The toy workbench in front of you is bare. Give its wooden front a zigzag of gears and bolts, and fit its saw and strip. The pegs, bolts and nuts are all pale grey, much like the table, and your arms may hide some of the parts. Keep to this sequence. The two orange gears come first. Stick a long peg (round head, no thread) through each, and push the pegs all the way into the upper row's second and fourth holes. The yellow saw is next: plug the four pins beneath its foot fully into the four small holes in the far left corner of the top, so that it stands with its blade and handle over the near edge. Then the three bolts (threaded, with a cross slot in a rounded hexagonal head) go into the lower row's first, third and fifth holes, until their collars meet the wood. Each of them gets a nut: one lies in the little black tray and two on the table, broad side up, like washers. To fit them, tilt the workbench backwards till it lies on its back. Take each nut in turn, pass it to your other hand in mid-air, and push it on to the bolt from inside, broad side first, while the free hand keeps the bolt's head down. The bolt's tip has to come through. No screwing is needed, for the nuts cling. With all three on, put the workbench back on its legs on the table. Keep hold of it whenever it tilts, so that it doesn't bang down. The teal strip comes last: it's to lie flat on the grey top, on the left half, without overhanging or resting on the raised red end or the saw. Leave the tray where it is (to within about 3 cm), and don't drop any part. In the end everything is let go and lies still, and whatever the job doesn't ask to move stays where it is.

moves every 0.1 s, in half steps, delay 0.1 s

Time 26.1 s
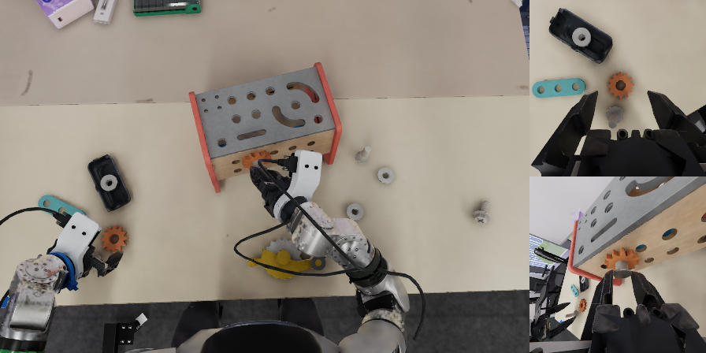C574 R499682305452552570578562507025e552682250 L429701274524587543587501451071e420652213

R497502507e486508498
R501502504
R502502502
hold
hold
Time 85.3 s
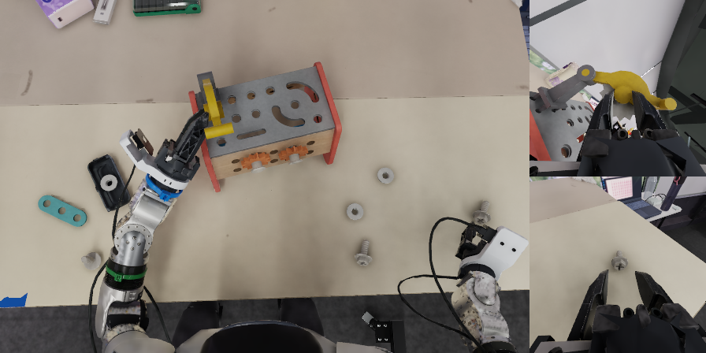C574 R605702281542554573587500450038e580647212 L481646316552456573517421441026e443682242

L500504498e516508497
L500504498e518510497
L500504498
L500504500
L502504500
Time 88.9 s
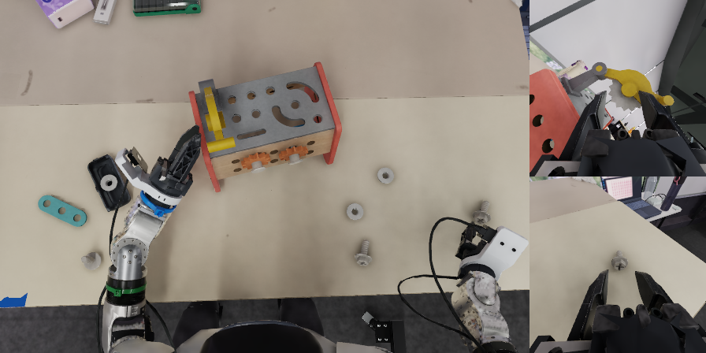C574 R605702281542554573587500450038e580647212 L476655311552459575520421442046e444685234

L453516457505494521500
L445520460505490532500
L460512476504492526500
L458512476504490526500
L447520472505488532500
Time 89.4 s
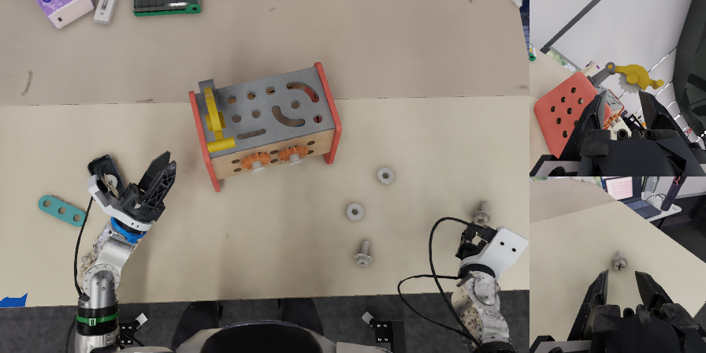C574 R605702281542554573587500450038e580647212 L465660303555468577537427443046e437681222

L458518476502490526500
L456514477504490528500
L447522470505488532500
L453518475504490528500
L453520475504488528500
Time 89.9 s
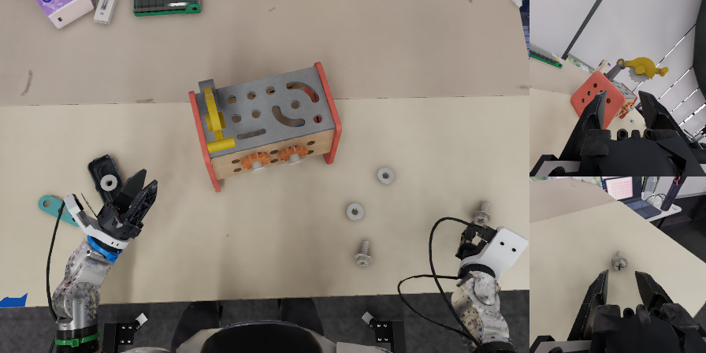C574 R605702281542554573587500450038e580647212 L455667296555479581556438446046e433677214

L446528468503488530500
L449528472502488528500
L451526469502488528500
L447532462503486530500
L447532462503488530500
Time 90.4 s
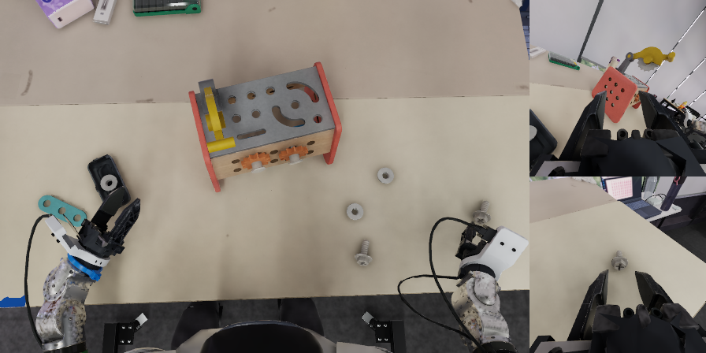C574 R605702281542554573587500450038e580647212 L446673289553489584571451450046e433674207

L447536460503488530500
L446538456503488530500
L445544450501486530500
L445544448501486530500
L445546446501486530500
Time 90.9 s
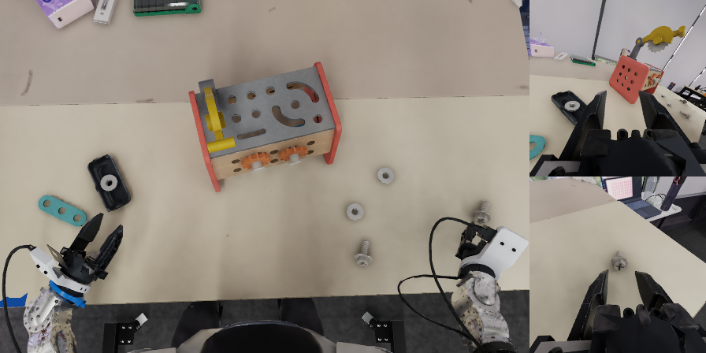C574 R605702281542554573587500450038e580647212 L436682280548498588583468454046e436673200

L443548446501486530500
L459532462502490522500
L461532460499490520500
L459536456500490522500
L454540451500488524500
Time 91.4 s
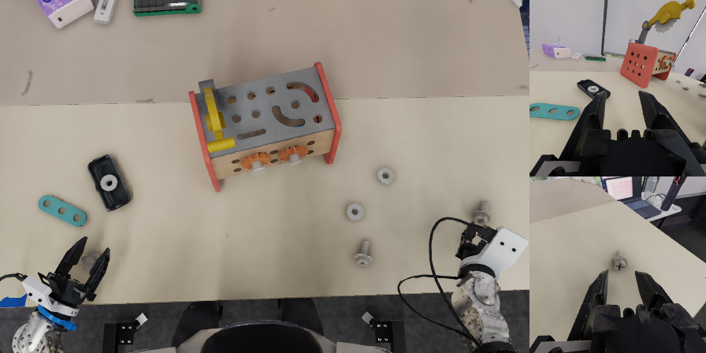C574 R605702281542554573587500450038e580647212 L428690271542504591590483459046e439673198

L459534458500490522500
L464526463499492518500
L469522469498492514500
L473518472498492511500
L478516477497492509500
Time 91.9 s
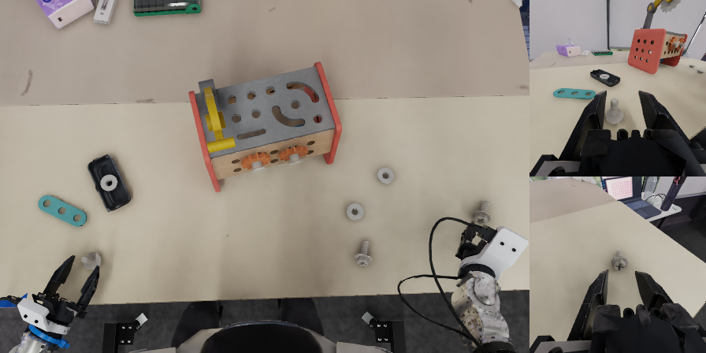C574 R605702281542554573587500450038e580647212 L422696265537508592593494463046e440675199

L480512479499494508500
L481512481499494508500
L481510481499494508500
L482512479497494507500
L485510480497494507500
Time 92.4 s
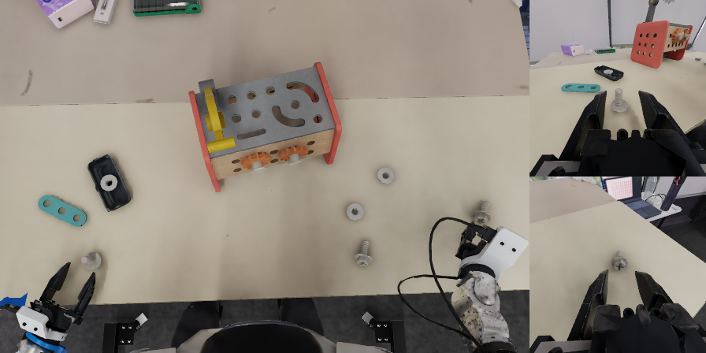C574 R605702281542554573587500450038e580647212 L420699263535510593594499465046e440676200

L488506486499494504500
L490502489
L491500491
L492500491
L492502491
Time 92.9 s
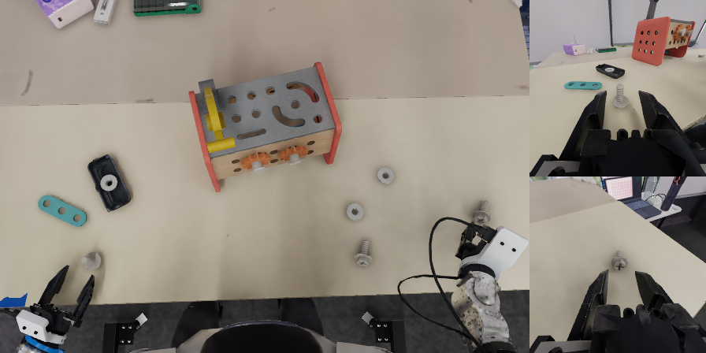C574 R605702281542554573587500450038e580647212 L419699262534510593594500466046e441676200

L493502493
L495500495
L497500496
hold
hold
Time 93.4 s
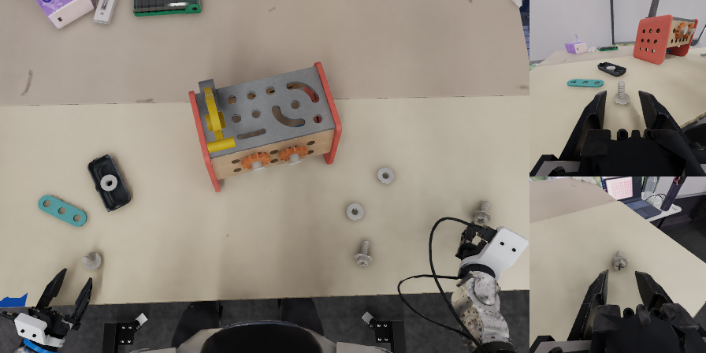C574 R605702281542554573587500450038e580648213 L418700261533511594594500467046e441676200

hold
R506508509500502500507 L504504514500500500494
R509516517500502500507 L507508521500500500494
R511522517 L510512525
R509526507 L512512522
R507520503 L509510517
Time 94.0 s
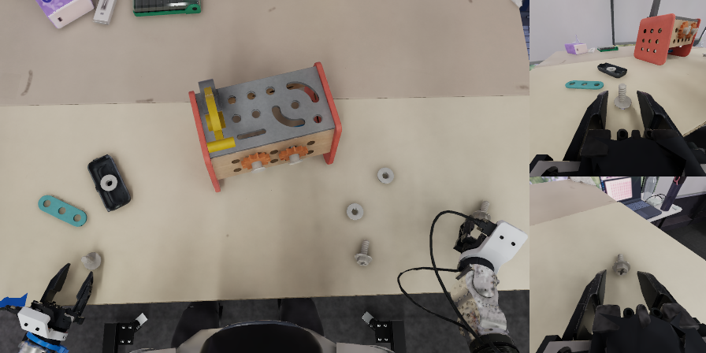C574 R607704285543553573586501449045e580651215 L419701264532511594595501467041e441677201

R505518503498500498500 L508508515
R505516507 L508510515
R506514509 L508510515
R505514507 L508510515
R503512504 L506510511
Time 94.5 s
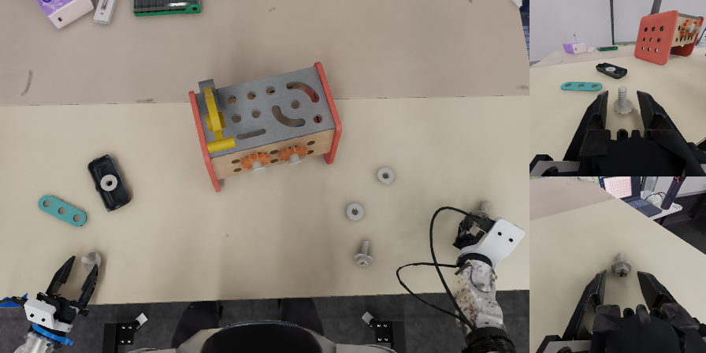C574 R608707286544553573585501448045e580654217 L420702267533511594594501467041e441678202

R500506502 L505508505
L502506502
L502504502
L502504502
L502504502
hold
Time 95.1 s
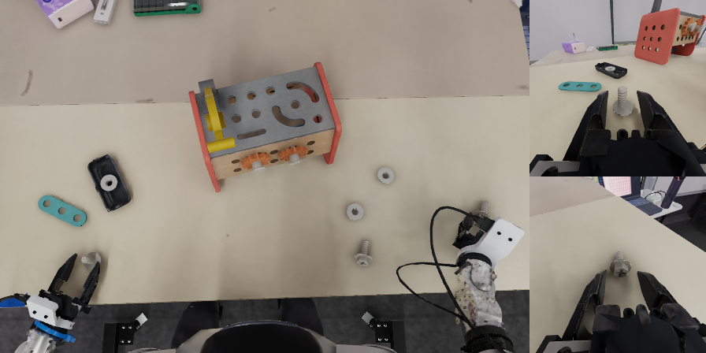C574 R608708286544554572586500448045e580655217 L421702268533511594594500467041e441678203

hold
hold
hold
R500500502500500500460 L500500500502500498467
R500500502500500500460 L500500500502500498467
R502500500500500500469 L500500500500500500481
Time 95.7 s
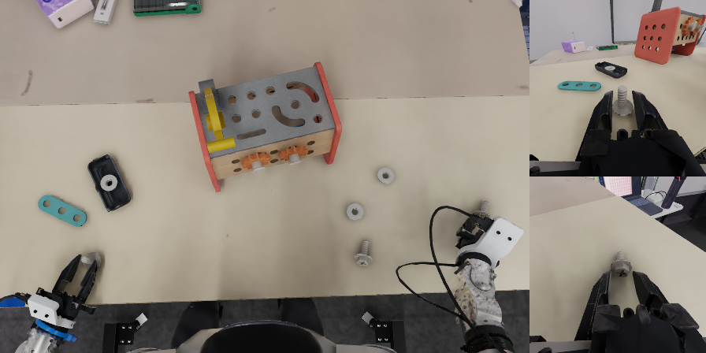C574 R608708286543554572586500449025e580655217 L421703268533511594594500467019e441678203

R502500500500500500480
R502500500500500500480
R502500500500502500480
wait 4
R500490500 L500486500498500500500
R498482500 L502472502494500501500
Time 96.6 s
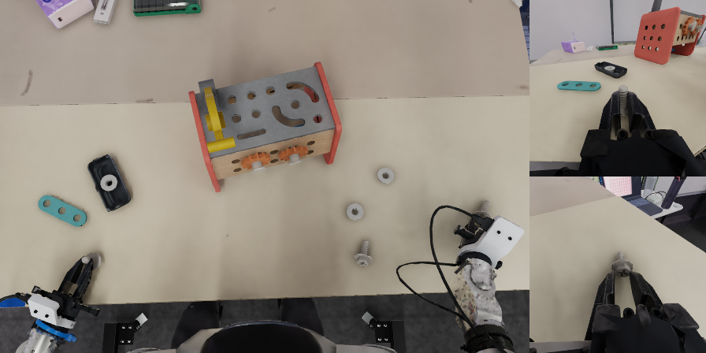C574 R608708286544554572586500448020e580654217 L421703268533512594594500467010e440677202

R484462503501496504490 L504470510481500505500
R469448509503494506490 L505474517471498509500
R441454513506490511490 L509484519463500512500
R422468519511488517490 L511494517461498512500
R436478516510490515490 L506496513473498508500
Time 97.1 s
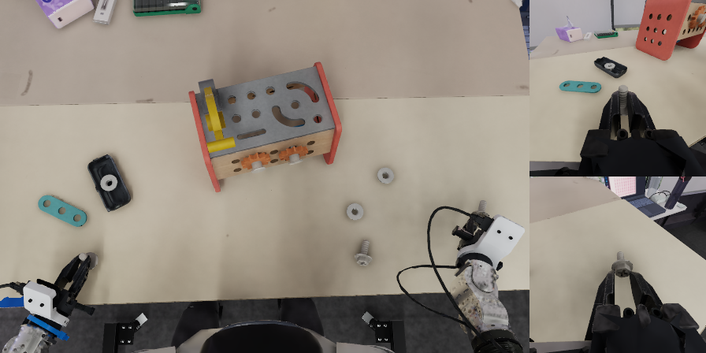C574 R602702286539556573588502452020e581648216 L422698269531531590595499468010e437669196

R436480516508490515490 L504496512473498510500
R429484511506488515490 L500494512469496511500
R437486510506490513490e496510486 L502494510475496510500
R435486508506488513490e496514486 L502494512475496508500
R426488508506488515490 L498494511471496511500
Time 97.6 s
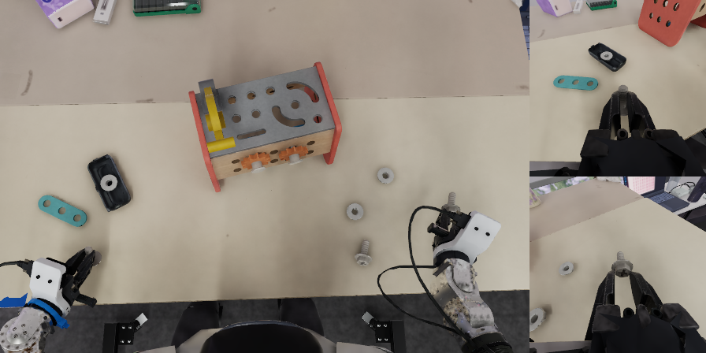C574 R587699288526556578590515459020e580647214 L424698271527554579595498469010e431660196

R436488508506488511490 L497494509475496508500
R434490507506488511490 L497498509475494508500
R426492506504486514490 L498498511471494509500
R434490507504488512490 L497498509475496510500
R432490505504488514490 L499500508473494508500
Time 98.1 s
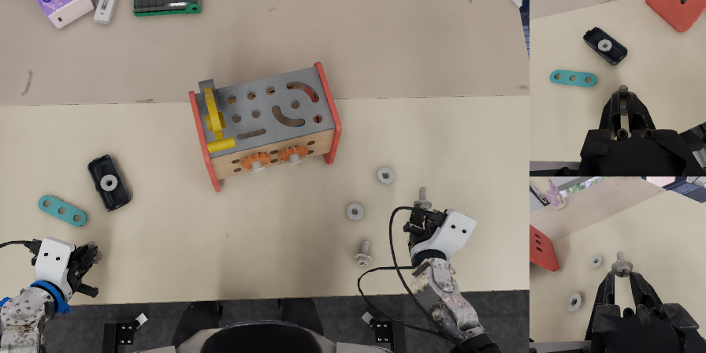C574 R572696290513555583592524469020e580650213 L425698273522573565595498469010e425654201

R426492504505488515490 L498500511471494511500
R434492503504490514490 L498498511475496510500
R433492501504488514490 L497504507473494508500
R425492502505486515490 L499508506469494509500
R434492503504488514490 L495506509475494508500
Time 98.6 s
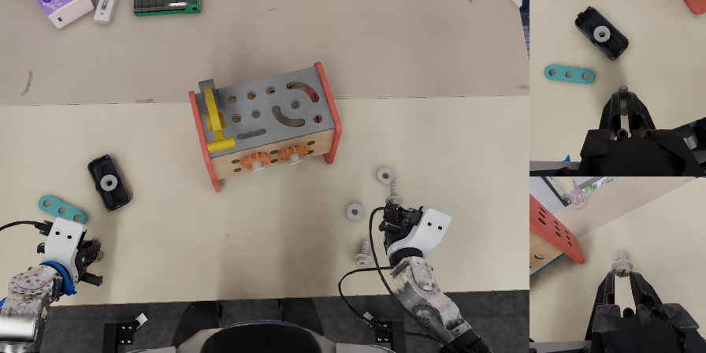C574 R560694292503553584592533476020e580653215 L426699274517585550595499470010e420649210

R429494501502488514490 L494512501471492509500
R423494500503486516490 L495514505467492509500
R433494501502488514490 L495508505473494508500
R431496497500486512490 L495516497469492507500
R421494499502486514490 L496518499465492510500
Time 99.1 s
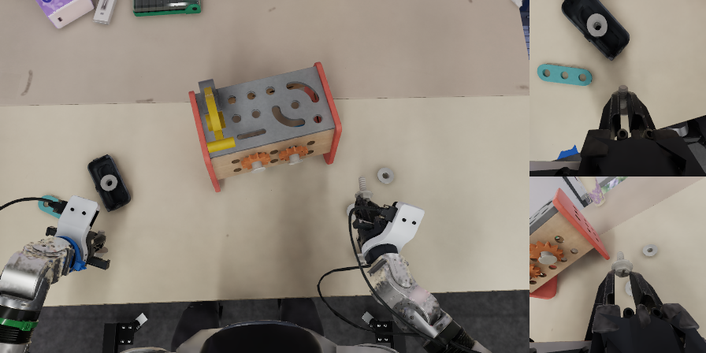C574 R545692293490550586589543485020e578660219 L427701276510595529596499471010e418646226

R431494499502486514490e484542513 L494510503471494509500
R429496497502486514490 L490524487467492509500
R423494498502484514490 L492526489467492509500
R431490499504486512490 L492514503479494509500e510502547
R428494495502486512490 L484518499485494510500e506490525
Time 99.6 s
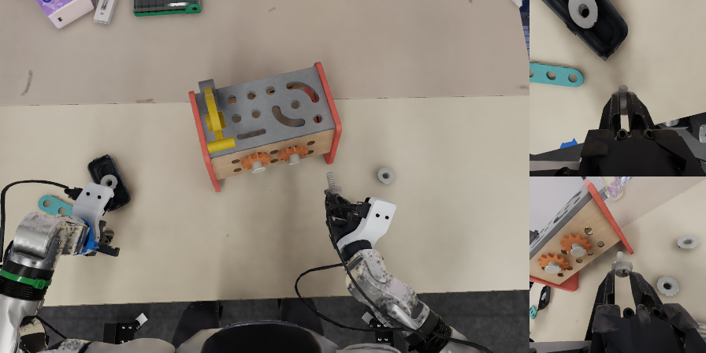C574 R531690295477546586585552494020e574669223 L428704278504599510596499472010e419648237

R424492496504484514490 L489522498494496503500
R429488499504486514490 L495518509
R439494496502488510490 L496510515
R445494497502488510490 L493504519
R449494498504488510490 L495504519
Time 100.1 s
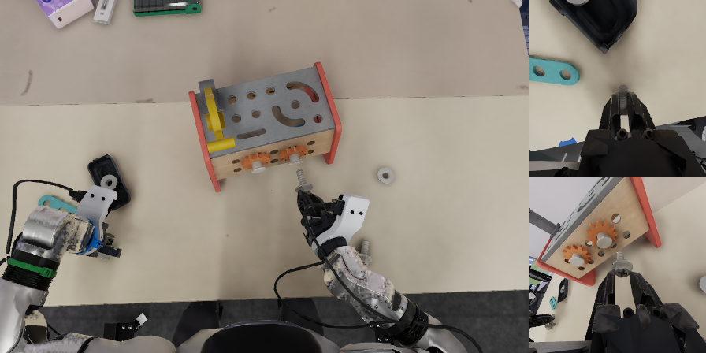C574 R518689296467542585580560502020e570676228 L428708276503600505596498473010e419647240

R457494497503490508490 L495504517e502486512
R463492498503492506490 L494502515e502482510
R470494501503494504490 L498502512
R477496506501496504490 L498502511
R479496507 L498502511
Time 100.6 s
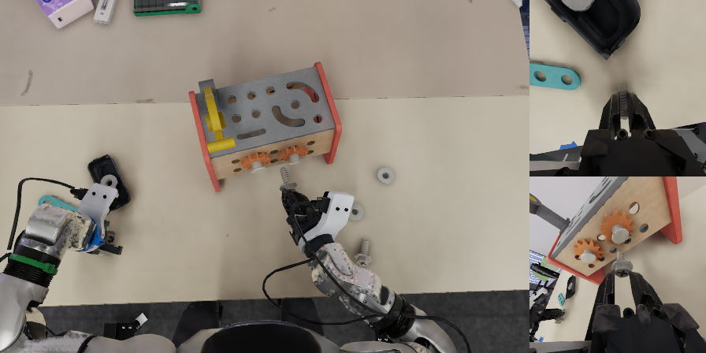C574 R512689297463540584579562505020e566679231 L428709277502600506596499473010e420646241

R479496507501496504490 L498502512
R479498507501494504490 L498504512
R481498505501494504490 L498502512
R482496499501494504490 L498500511e501492508
R483494495501494506490 L496498511e501490508
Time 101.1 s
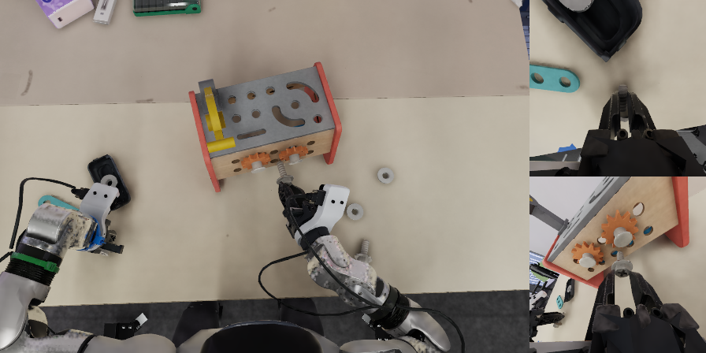C574 R511689300463540584579561505020e565680234 L428710278502600506596499473010e420646241

R485492494501496506490 L497498509
R485492494501496506490 L497496509
R487492494 L495496509
R489494496 L497496509
R491494497 L497496509
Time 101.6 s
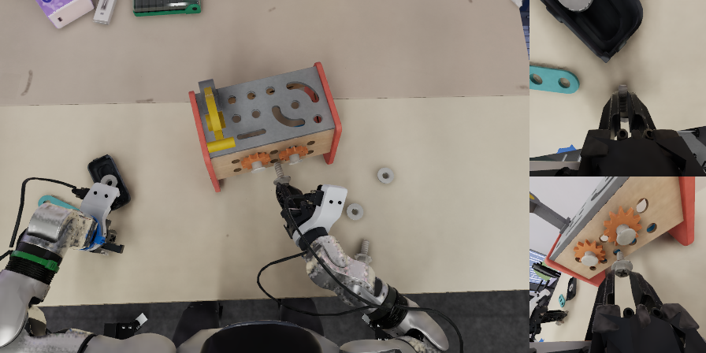C574 R510689299462540583578562506020e565680234 L428711278502600506597499474010e420645242

R496496499 L499496506
L499496506
L501498504
hold
hold
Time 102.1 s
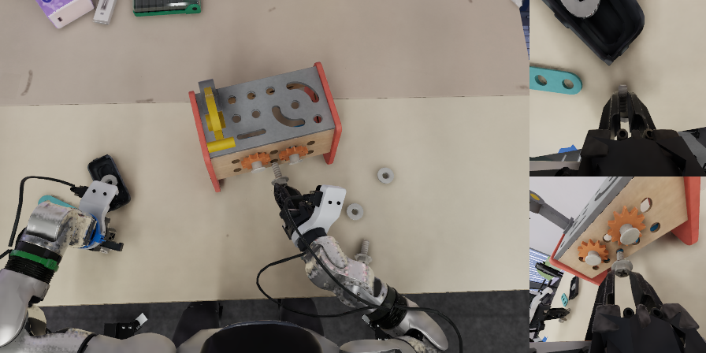C574 R509688299461539583577563507020e564680234 L427710279502600507597500474010e420645242

hold
R498500502498502498490
R499498504493504497490
R497500507493504497490
R499504504
R499506504
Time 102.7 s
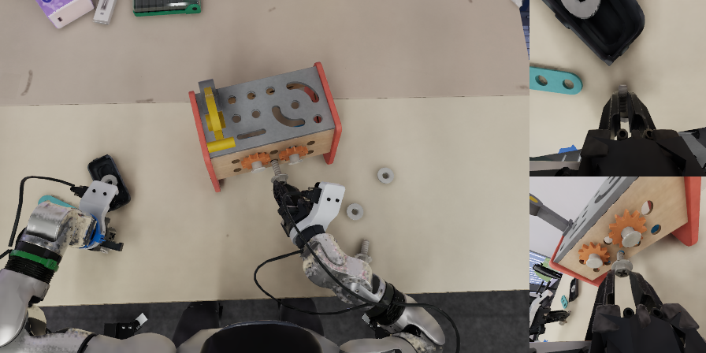C574 R509687300462540583578563505020e563681236 L427710279502600507597500474010e420645242

R501506504
R499504504
R499504506
R499504506
R501506506
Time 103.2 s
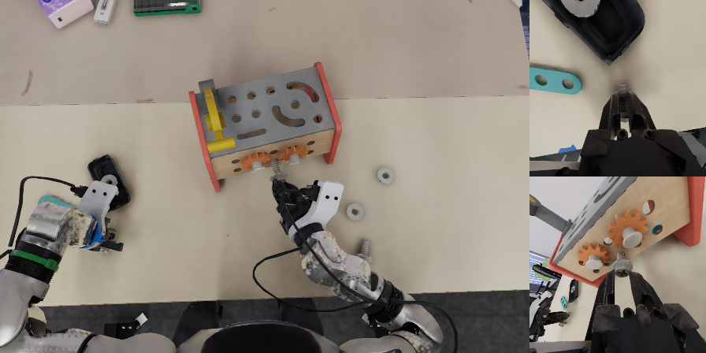C574 R509688301463541583578563504020e563681237 L427710279502600507597500474010e420645242

R501504504
hold
hold
hold
hold
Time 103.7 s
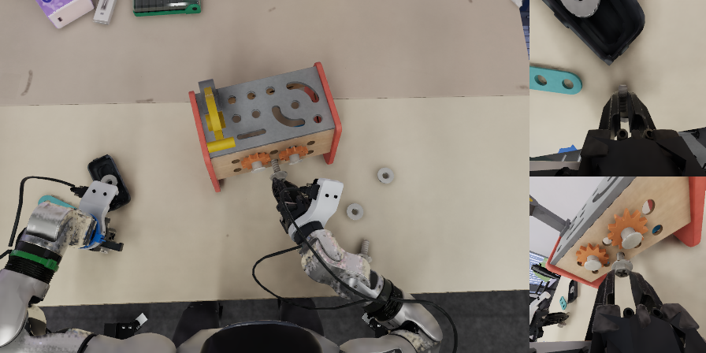C574 R509688301463541583578562504020e563681237 L427710279502600507597500474010e420645242

hold
hold
R499502504
R498506511504500499490
R495506519
R496506523
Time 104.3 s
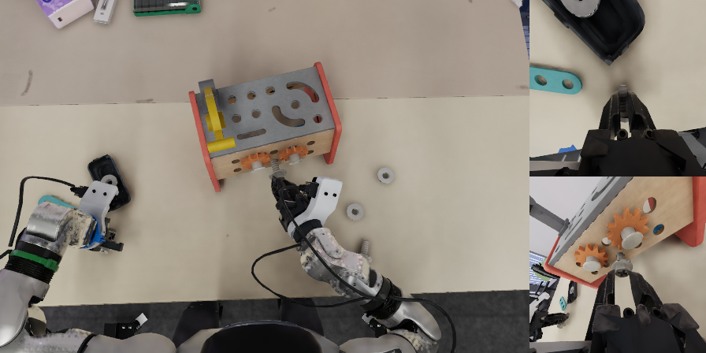C574 R508689302462541583578563504020e562681238 L427710279502600507597500474010e420645242

R495506521
R498504512
R498502511
R498502512
R496502515
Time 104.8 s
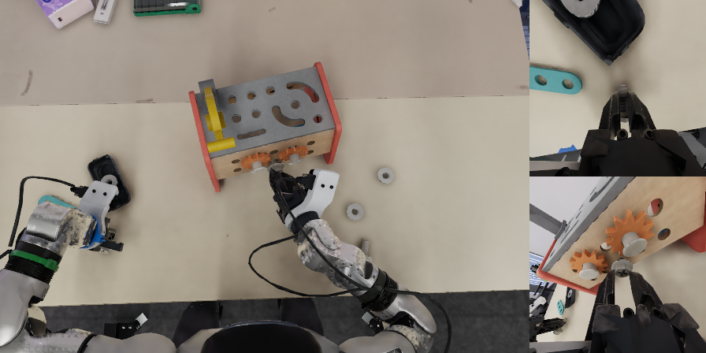C574 R507690306463541583578562505020e561682240 L427710279502600507597500474010e420645242

R494504513
R496504511
R497502507
hold
hold
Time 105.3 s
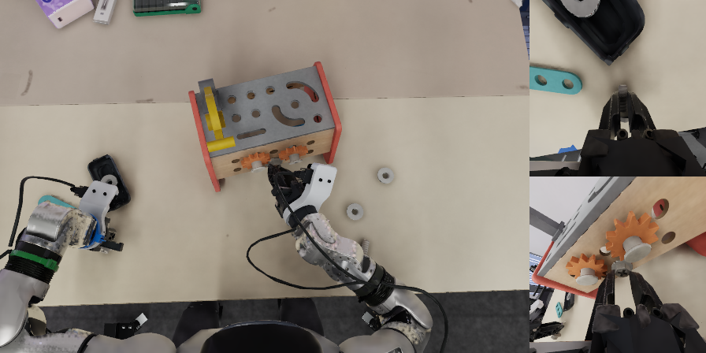C574 R507690308463540583578562505020e560682242 L427710279502600507597500474010e420645242

hold
R500500502500500500514 L500500500498500500536
R498500502500500500511 L500500500498500500536
R500500500500500502508 L500500500500500500523
L498500498500500500505
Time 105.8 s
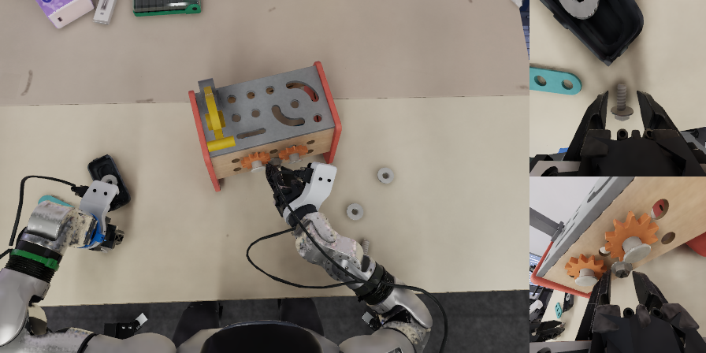C574 R507690309463540583578562505030e560682242 L428710279502600506597499474045e420645242

hold
L496498501
L496498501
L496498501
hold
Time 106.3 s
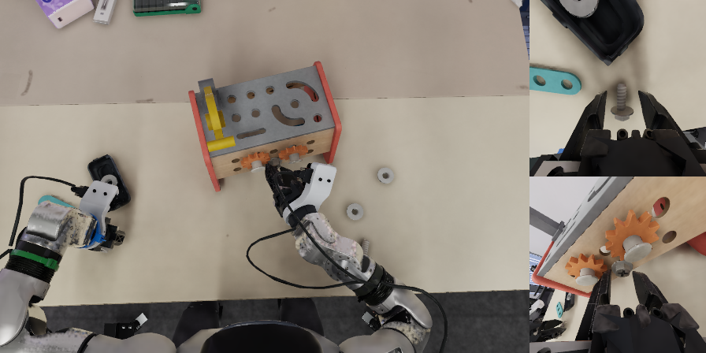C574 R507690308462540583578563505030e560682241 L428710279502600506597499474045e420645242

R507494479 L498478500
R513490455 L498458498502500502500
R536488450496506488500 L501458492514500496500
R558486458494512477500 L508470485523500490500
R548490474495510479500 L513484492521502491500
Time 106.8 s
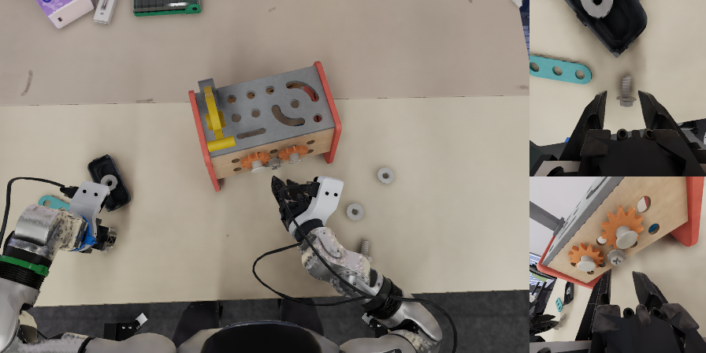C574 R513689301468544584582558501030e564680237 L424704275500599511597502476045e420639238

R553496477490510477500 L523486502530504487500
R566502479487514472500 L515490495534504486500
R552502484490512477500 L511494494524502488500
R549508478491512479500 L525494506530504483500
R560514472488514474500 L515496494530502485500
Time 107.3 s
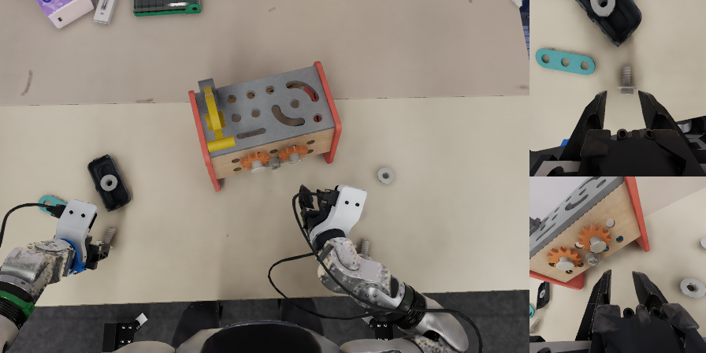C574 R524689297483554583590543490030e571674234 L425702274506595530597502474045e421626230

R554514473490512475500 L508498485524500488500
R550516470492512477500 L511498490524498486500
R554524461492512477500 L503500483522498488500
R560524460492512475500 L497500478523498492500
R558522458494514475500 L497500478523498492500
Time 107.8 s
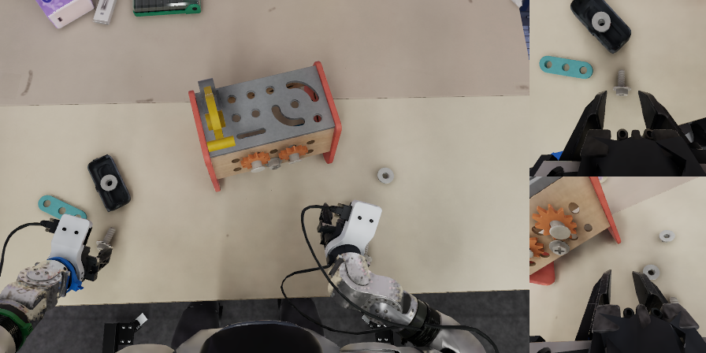C574 R535694289499563578594526480030e574670228 L426701272512588546597500474045e424620229

R554522459496512476500 L495500479521498493500
R548522460497512478500 L492500477517498493500
R542516469499508480500 L493500479514498496500
R533512477499506484500 L493504481510498496500
R529514479498506486500 L493506483506498497500
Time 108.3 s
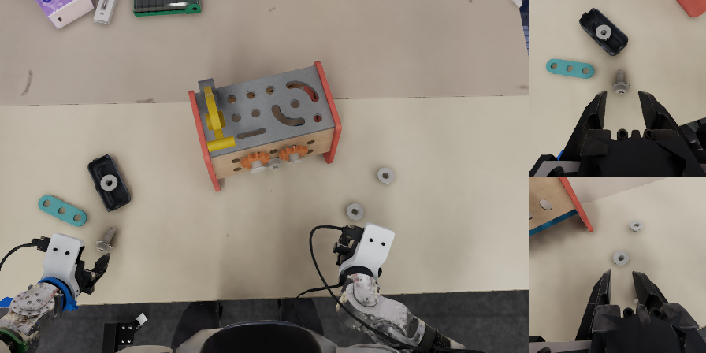C574 R546700279516566574595509471030e576665219 L426699270517578560596500474045e424620229

R521512482498504490500 L494506485504496497500
R520510485498504490500 L494506485
R518510485498504490500 L494508485500496500500
R516510487499504492500 L493508483500498500500
R516512485497504492500 L493508483
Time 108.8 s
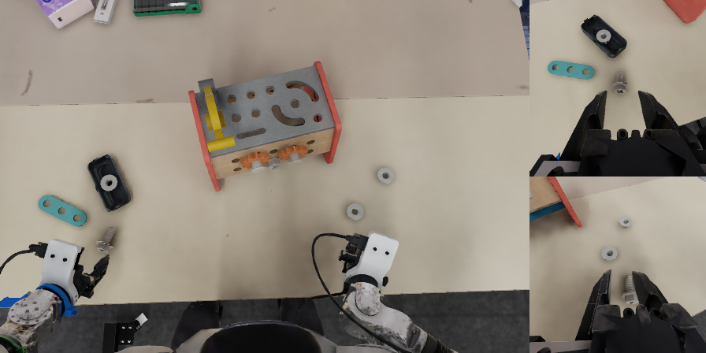C574 R549701276522565573595504468030e576663215 L426699269518575564596500473045e423621228

R516512485497504492500 L494508485500496498500
R514512486497502494500 L494508485
R511508490 L494510485
R505506495 L494510485
R506504497 L496506490
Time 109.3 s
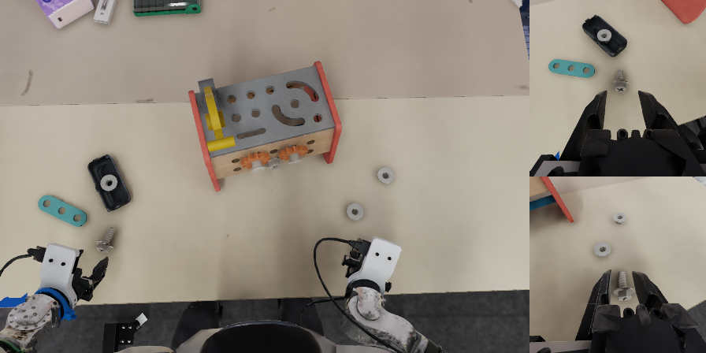C574 R551702274524565572594502467030e576662213 L425699268518575564597499474045e423622228

R506504497 L497504494
R505504495 L497502496
R504502497
hold
hold
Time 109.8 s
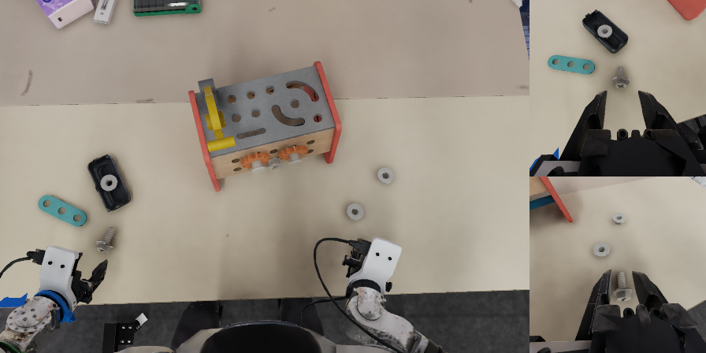C574 R551703274524565572594501467030e576662213 L425700267517575564597499475045e423623228

hold
R496508486500498498516 L502512510
R492514475500494498516 L503522516
R490516475500494500509 L503522518
R491512481 L501518518
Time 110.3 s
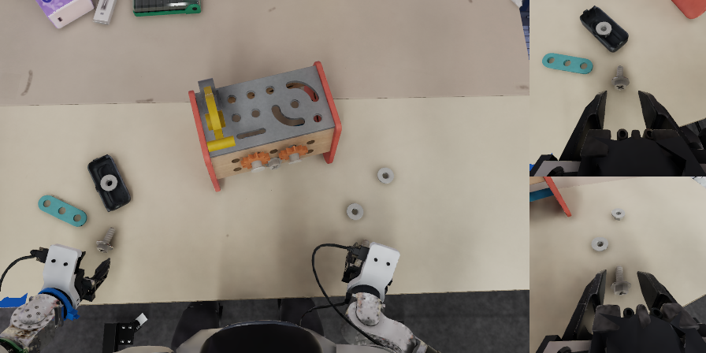C574 R551705271524565572595499469045e576662211 L425703269517575564597498476045e422625228

R492510485 L503514516
R492510485500498502500 L503514516
R492508487 L502510514
R492508487 L502510514
R492510485 L502510514
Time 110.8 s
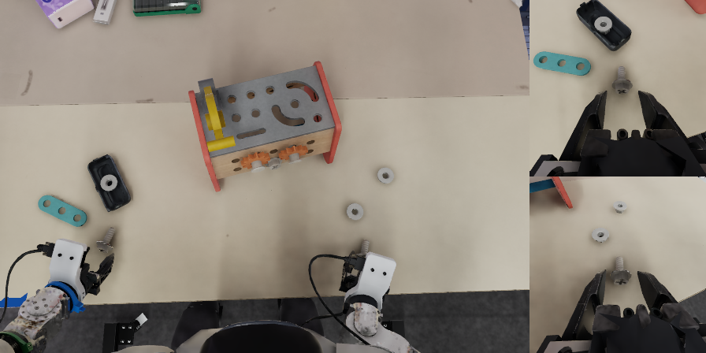C574 R550706268523565573596499471045e575662208 L425706271517575563597498476045e420629228

R494510485e500498498 L504510514
R494508491e502498502 L502504510
R495504495 L501498508
R497502496 L501496506
R498502498 L503496506
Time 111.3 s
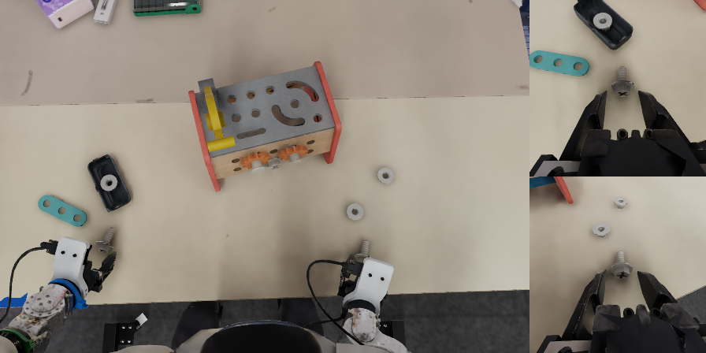C574 R549708267522565573596499471045e575661208 L425708272517576563597498476045e420630228

R498502498 L503496506
R497502496 L503496506
R498502498 L503496506
R498500498 L501496504
L500498502
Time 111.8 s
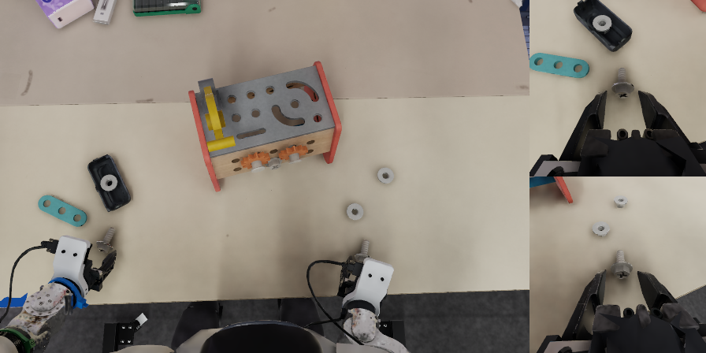C574 R549708266522565573596500471045e575662207 L426708272517575564597499475045e420630228

hold
hold
R498500500500500500460 L500500500502502502460
R498500500500500500460 L500500500502500502460
R500500500500498500469 L500500500502500500469
R500500500500498500480 L499502496498500500480
